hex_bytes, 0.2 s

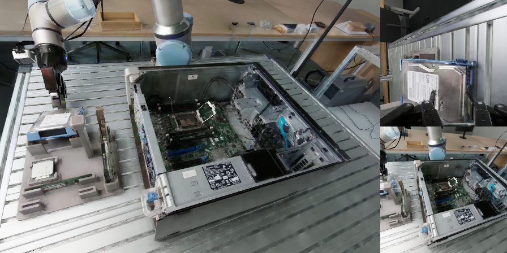R -321 456 432, 28 57 -77, -19 82 54, 46. Camera 501, 12 74 66, 99 -17 0

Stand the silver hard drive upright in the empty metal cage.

8037A68188748088037B5
